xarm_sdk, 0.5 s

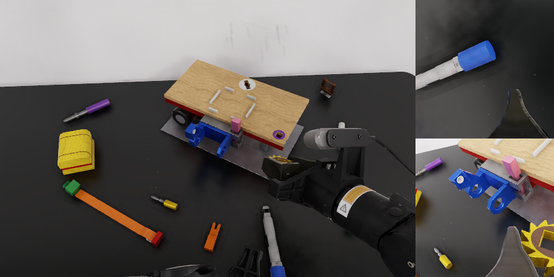R 311 -83 125, 76 47 -45, 31 -86 -40, 43. L 117 -24 72, 20 -31 -93, -90 33 -30, 42. Camera 14 19 567, 62 2 -78, -1 -100 -3
right.set_servo_cartesian([311.4, -82.9, 124.6, -138.1, -53.3, -16.2])
right.set_gripper_position(369)
left.set_servo_cartesian([116.8, -23.7, 71.7, -162.2, -12.0, -114.1])
left.set_gripper_position(359)

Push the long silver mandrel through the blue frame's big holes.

right.set_servo_cartesian([313.5, -82.7, 125.6, -137.4, -53.4, -16.9])
right.set_gripper_position(0)
left.set_servo_cartesian([125.2, -30.8, 68.0, -161.7, 3.5, -133.8])
left.set_gripper_position(351)
